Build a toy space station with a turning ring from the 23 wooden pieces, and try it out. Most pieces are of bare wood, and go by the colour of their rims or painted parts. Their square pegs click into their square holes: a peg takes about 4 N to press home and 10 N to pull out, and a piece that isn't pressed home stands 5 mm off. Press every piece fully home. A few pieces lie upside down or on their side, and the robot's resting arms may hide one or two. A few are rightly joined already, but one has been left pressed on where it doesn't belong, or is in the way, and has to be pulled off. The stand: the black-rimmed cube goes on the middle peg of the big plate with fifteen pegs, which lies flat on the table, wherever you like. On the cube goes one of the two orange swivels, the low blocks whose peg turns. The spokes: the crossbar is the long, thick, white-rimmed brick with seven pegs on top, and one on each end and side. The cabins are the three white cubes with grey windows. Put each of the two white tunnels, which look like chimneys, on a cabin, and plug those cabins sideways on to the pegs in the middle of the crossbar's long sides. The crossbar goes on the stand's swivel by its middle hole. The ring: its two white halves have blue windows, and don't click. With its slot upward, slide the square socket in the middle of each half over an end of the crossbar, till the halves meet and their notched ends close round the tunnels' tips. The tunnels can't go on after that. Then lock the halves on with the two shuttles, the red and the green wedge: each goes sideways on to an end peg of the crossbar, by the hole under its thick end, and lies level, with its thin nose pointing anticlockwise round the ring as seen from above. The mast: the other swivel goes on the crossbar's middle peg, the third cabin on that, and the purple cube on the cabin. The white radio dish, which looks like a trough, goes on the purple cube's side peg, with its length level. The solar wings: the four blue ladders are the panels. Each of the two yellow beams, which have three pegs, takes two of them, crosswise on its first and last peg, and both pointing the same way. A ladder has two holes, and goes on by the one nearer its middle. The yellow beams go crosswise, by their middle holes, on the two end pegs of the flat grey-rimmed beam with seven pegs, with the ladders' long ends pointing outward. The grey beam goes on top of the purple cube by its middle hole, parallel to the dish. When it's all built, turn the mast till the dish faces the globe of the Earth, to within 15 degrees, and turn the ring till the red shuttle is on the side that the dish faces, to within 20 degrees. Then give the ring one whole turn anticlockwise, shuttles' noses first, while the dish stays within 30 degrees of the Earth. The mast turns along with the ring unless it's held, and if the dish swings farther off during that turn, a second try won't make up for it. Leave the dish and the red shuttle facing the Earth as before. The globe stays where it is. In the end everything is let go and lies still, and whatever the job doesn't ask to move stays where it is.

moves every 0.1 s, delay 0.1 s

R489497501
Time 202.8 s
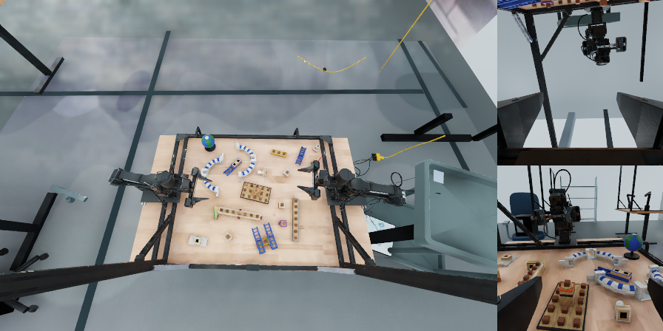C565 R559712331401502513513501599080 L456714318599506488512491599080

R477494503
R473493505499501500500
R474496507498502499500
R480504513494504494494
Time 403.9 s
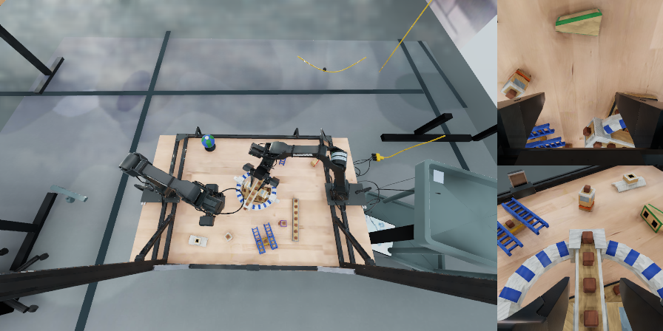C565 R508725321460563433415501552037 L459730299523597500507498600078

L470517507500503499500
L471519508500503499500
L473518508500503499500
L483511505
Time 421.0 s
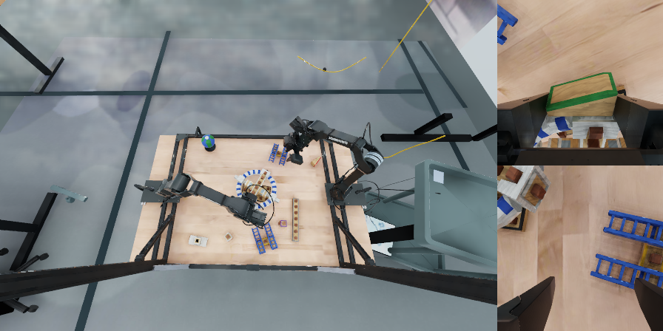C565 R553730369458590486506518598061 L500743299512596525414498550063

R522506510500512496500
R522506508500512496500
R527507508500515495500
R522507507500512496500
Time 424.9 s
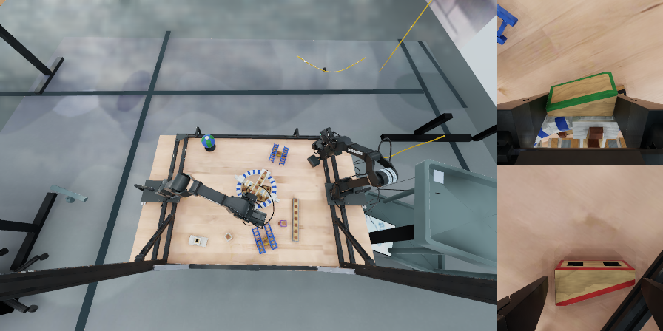C565 R603753375490599514585501553070 L500743299512596525414498550063

R500507501
R501506501
R500505500
R500505499
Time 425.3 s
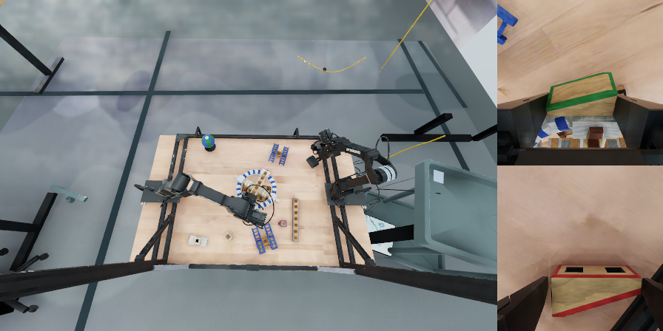C565 R603756375490599514585501553070 L500743299512596525414498550063

R500504500
R499504501
R499504500
R500503500
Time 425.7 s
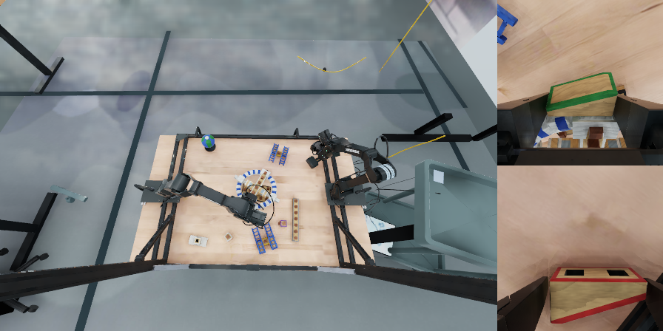C565 R603757375490599514585501553070 L500743299512596525414498550063

hold
R500500500501501500460
R500500500501501500460
R500500500500500500460
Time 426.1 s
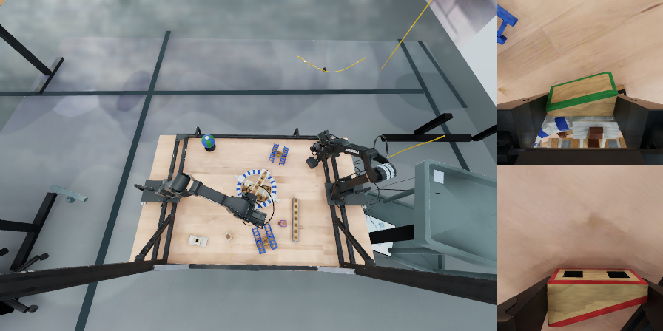C565 R603758375490599514585501552063 L500743299512596525414498550063

R501500500500500500460
R500500501500500500460
hold
hold
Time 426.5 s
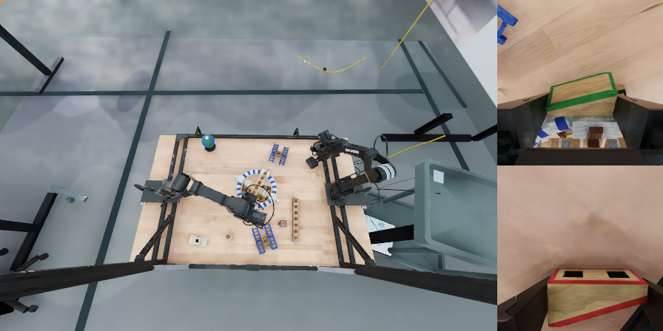C565 R603758375490599514585501552063 L500743299512596525414498550063

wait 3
R500488500
R500477500
R495475502500495500490
R491479503500491499490
R484484506501485499490
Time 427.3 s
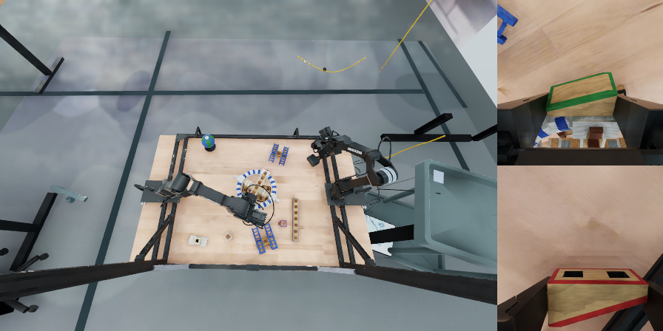C565 R602750376490599513583501555063 L500743299512596525414498550063

R479489506500482499490
R477492507500481499490
R476492506499480499490
R475492505500480499490
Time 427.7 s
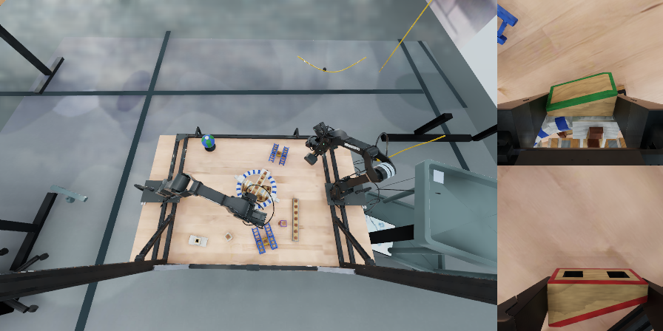C565 R594746379488599511567500574063 L500743299512596525414498550063

R475492504500480499490
R474493503500480499490
R474494503500480499490
R473494501500480499490
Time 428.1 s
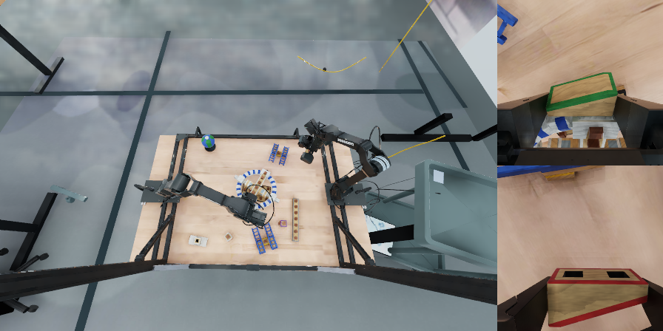C565 R583743381487599507544500590063 L500743299512596525414498550063

R473494500500480499490
R473495499500480500490
R472495499500480500490
R472496497500480500490
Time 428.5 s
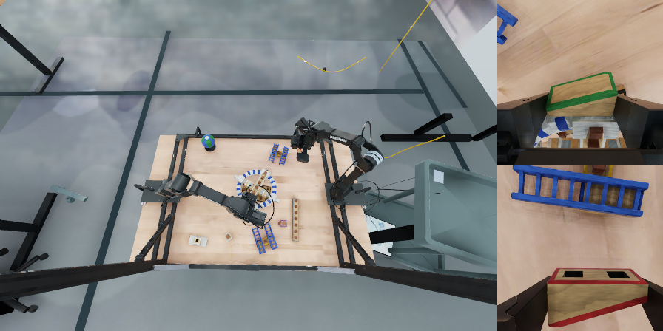C565 R572741381486599503518499598063 L500743299512596525414498550063

R472496495500480499490
R472497494500480499490
R472497494500480500490
R472497492500480500490
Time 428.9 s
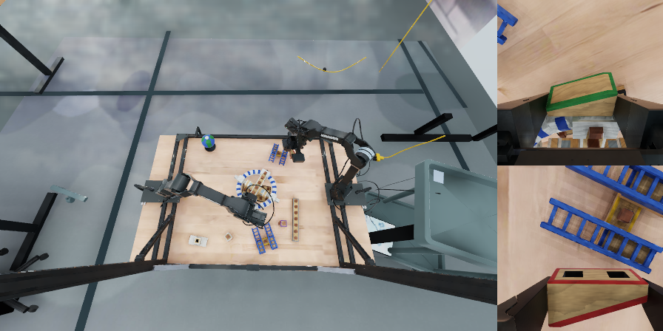C565 R561740379487599499490500599063 L500743299512596525414498550063

R472498490500480500490
R472499489500480500490
R473498489500480500490
R473499487500480500490
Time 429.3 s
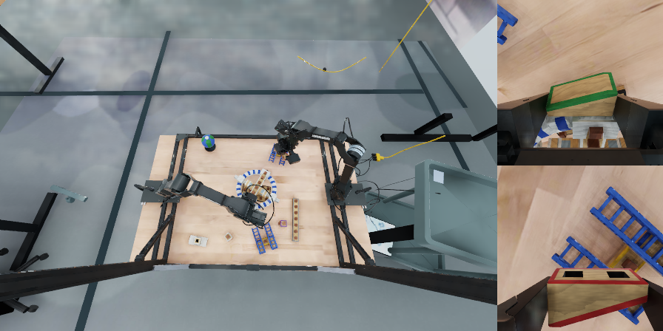C565 R550739375487599495463500593063 L500743299512596525414498550063

R473500486500480500490
R473500485500480500490
R473500483500479501490
R476501484500481501490
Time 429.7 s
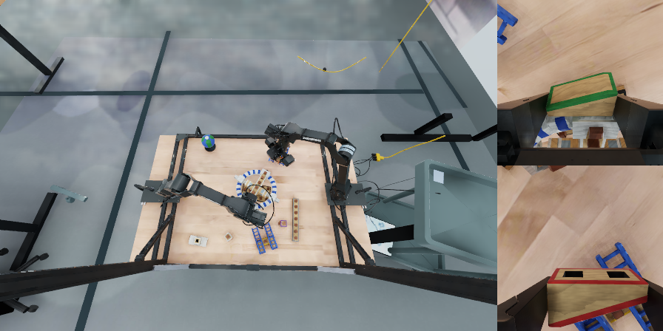C565 R539739370489599491438500579063 L500743299512596525414498550063

R480501485500484500490
R485501488500488500490
R492501493500493500490
R493501494500494501490
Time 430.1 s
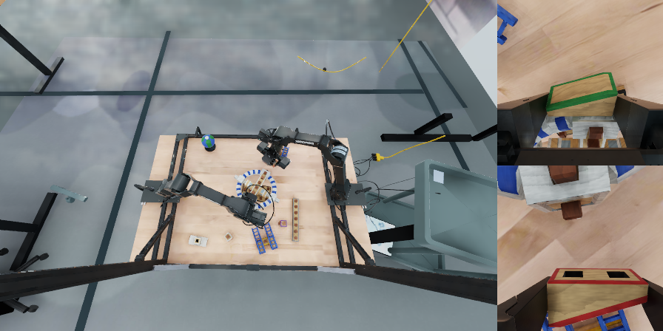C565 R532740364490599489424500565063 L500743299512596525414498550063

R493501494500494500490
R492501493500494500490
R494500494500495500490
R495500495500496500490
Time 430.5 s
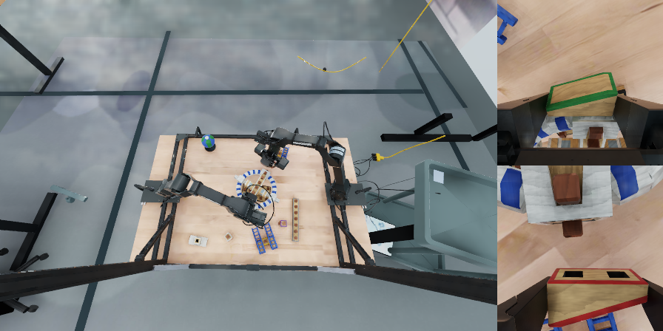C565 R529740362491599488419499559063 L500743299512596525414498550063

R496500497500497500490
R496501497500497500490
R496501497500496500490
R496500496500496500490
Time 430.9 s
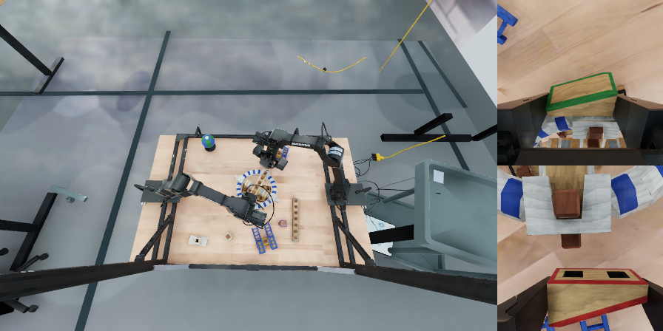C565 R527741361491599488416499555063 L500743299512596525414498550063

R498500497
hold
hold
hold
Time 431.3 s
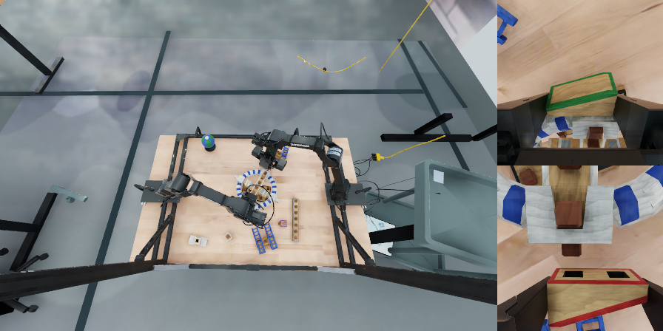C565 R526741360492599488415499552063 L500743299512596525414498550063

hold
R499500499
R498500496499500500490
R498501495498500499490
R499501497
R498501497
R498500496
